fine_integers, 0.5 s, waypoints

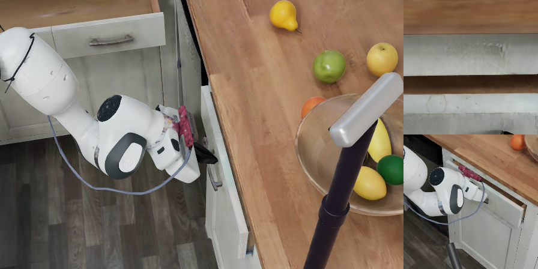R 789 5 -118, 70 -1 -71, -2 -100 0, 0. Camera 569 -903 1107, 13 63 -77, 98 -21 0
78856,501,-11806,29000,-263,11926,0

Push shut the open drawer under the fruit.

81409,404,-11766,28760,-264,12540,0
